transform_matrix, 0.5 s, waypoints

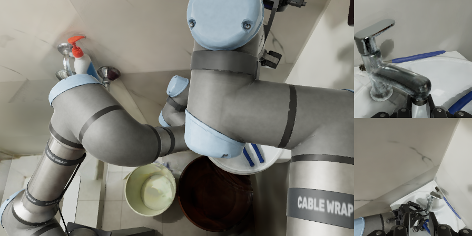R 532 -164 438, 47 -15 -87, -31 -95 0, 28. L 562 -227 20, -5 -87 -49, -100 6 0, 21. Camera 190 -133 904, 34 18 -92, 20 -97 -12
right matrix: 0.826 -0.309 0.471 0.532 -0.269 -0.951 -0.153 -0.164 0.496 0.000 -0.869 0.438; gripper: 0.028
left matrix: -0.025 -0.998 -0.052 0.562 -0.485 0.058 -0.873 -0.227 0.874 0.003 -0.485 0.020; gripper: 0.021

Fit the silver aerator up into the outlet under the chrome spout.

right matrix: 0.826 -0.309 0.471 0.532 -0.269 -0.951 -0.153 -0.164 0.495 0.000 -0.869 0.438
left matrix: 0.083 -0.987 0.139 0.560 -0.475 -0.162 -0.865 -0.227 0.876 0.005 -0.482 0.023; gripper: 0.000
